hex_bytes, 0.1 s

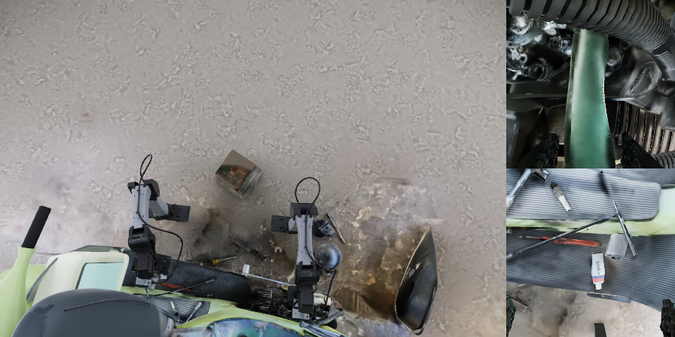R -398 1516 -54, -6 88 -47, -99 -2 11, 94. L 182 1585 -185, -6 86 -51, -99 0 10, 42. Camera 1820, 0 97 24, 100 0 0

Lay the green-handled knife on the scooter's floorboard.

8008008008008008000007FD8017F2800800800FFF
